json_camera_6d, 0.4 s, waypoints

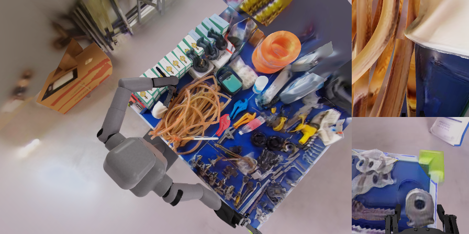R 553 817 1107, 56 52 65, -62 78 -10, 66. L -24 -186 1239, 0 20 98, -93 -36 7, 26. Camera 1217, 0 -13 -99
{"right": {"position": [0.553, 0.817, 1.107], "rotation": [0.555, 0.344, -0.757, -0.619, 0.779, -0.100], "gripper": 0.066}, "left": {"position": [-0.024, -0.186, 1.239], "rotation": [-0.363, 0.912, -0.190, -0.932, -0.355, 0.074], "gripper": 0.026}}

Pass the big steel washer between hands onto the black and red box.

{"right": {"position": [0.553, 0.819, 1.107], "rotation": [0.558, 0.340, -0.757, -0.621, 0.776, -0.109], "gripper": 0.025}, "left": {"position": [-0.024, -0.185, 1.241], "rotation": [-0.363, 0.912, -0.191, -0.932, -0.356, 0.072], "gripper": 0.000}}
